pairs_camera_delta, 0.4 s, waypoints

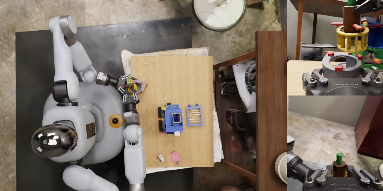R -78 -53 1738, -9 -85 51, 96 -21 -17, 28. L -38 -48 1858, 97 24 6, -23 96 -13, 83. Camera 1992, 2 -1 -100

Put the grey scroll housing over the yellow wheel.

R: position x=+0 y=+0 z=+0 rotation rx=+0.1 ry=+0.0 rz=-0.1 grip=-28 | L: position x=-18 y=+9 z=-34 rotation rx=-3.7 ry=+4.3 rz=+2.8 grip=-41
